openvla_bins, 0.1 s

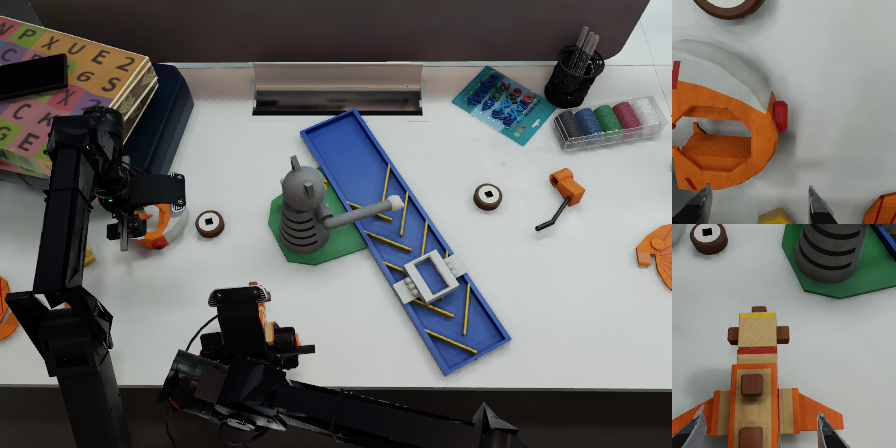R -116 152 807, -5 -29 95, 100 -9 2, 53. L -335 -3 957, 3 45 89, 15 88 -45, 45. Camera 938, -2 -47 -88

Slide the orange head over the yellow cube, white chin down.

128 129 129 128 128 128 156 127 127 130 128 128 130 131
